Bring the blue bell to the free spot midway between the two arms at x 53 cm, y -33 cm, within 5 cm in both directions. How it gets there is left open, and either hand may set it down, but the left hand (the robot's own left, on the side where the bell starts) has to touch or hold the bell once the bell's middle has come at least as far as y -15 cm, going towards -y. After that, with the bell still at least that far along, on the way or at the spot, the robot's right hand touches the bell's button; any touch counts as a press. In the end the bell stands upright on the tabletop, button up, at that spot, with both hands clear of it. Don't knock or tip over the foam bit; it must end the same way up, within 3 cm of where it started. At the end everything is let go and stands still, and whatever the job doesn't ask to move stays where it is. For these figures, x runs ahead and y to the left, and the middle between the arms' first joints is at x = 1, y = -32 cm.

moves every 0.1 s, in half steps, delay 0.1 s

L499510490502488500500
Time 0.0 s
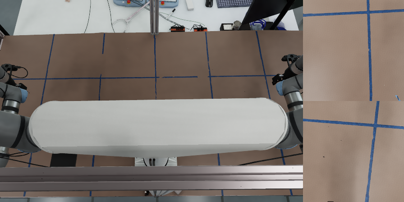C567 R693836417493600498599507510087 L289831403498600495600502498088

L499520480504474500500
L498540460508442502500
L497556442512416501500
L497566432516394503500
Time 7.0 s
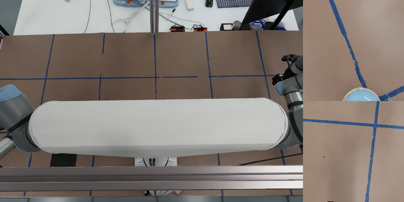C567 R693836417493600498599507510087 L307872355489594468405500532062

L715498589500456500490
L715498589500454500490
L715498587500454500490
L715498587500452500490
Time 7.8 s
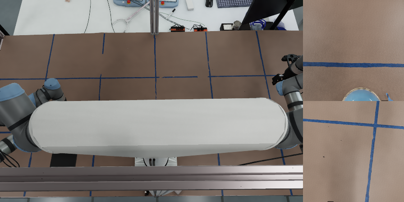C567 R693836417493600498599507510087 L358872377502594466400500494062

R422506510500500500460 L715498589500448498490
R381506516 L715498589498448500490
R341510520502500498460 L715498589498448500490
R315512523502500498460 L715498587498448500490
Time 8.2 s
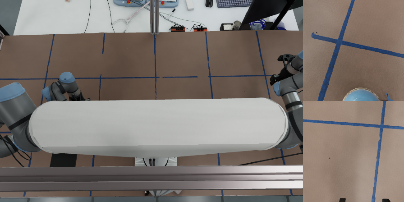C567 R685837418493600497599507509052 L384872388509594467404500473062

R297512524502500498460 L715498587500450500490
R289514525502500498460 L715498587500450500490
R285514525502500498467 L715498589500450500490
R283514525502498496482 L715498589500450500490
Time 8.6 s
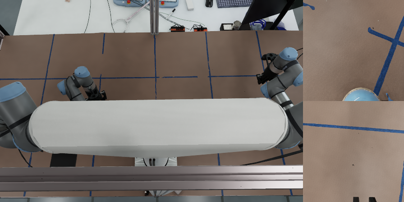C567 R662838421494600498599506509013 L409871398516594470412500453062

R281514525502498496492 L715498589500450500490
R281514525502498496493 L715498589500452500490
R281514525 L715498589500452498490
R281514525 L715498589500454498490
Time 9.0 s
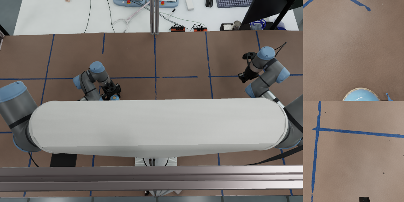C567 R636840424496600499599504510000 L435872409522594474424500435062

R281514525 L715498589500456498490
R281514523500500498500 L715498589500456500490
R281514523 L713498589500458500490
R283514523502502496500 L713496589500460500490
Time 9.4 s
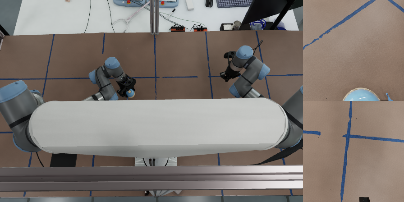C567 R610842428497600499599503510000 L460872420526594479437500422062

R283514525 L702500584500464500490
R283514525 L690502579500468500490
R285514525502500496500 L668516568500474500490
R285516523 L647528559500478498490
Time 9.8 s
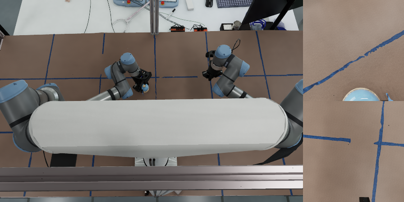C567 R584843431498600500600502510000 L484872431529594483450500413062

R305514522 L614540544500486498490
R323512519 L588550534500492498490
R361510515 L559546523
R394508509 L539540514
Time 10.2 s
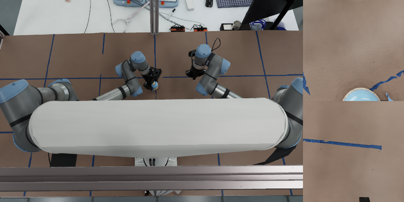C567 R560845434499600500600501510000 L499877437531594485457500410062

R432506505 L524526509
R460504502 L516516503
R478502501 L510506501
R488502501 L508502500
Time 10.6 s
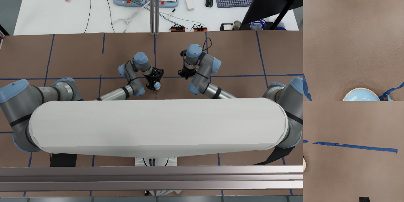C567 R550846435499600500600501510000 L502881438531594485457500410062

R496502500 L506500500
L504500500
hold
hold
